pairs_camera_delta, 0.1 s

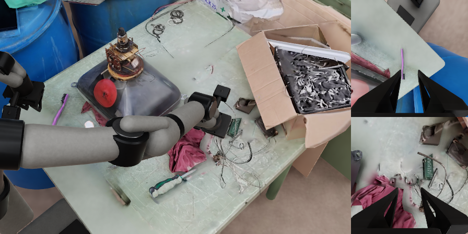R 117 30 1242, 14 21 97, 92 32 -20, 52. L -431 -29 1207, 1 56 83, -99 -13 10, 37. Camera 1086, 0 -58 -82

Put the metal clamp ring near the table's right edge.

R: position x=+5 y=+0 z=+4 rotation rx=+0.0 ry=-5.1 rz=-8.0 grip=+1 | L: position x=+0 y=+0 z=+0 rotation rx=+0.1 ry=+0.0 rz=+0.0 grip=+1
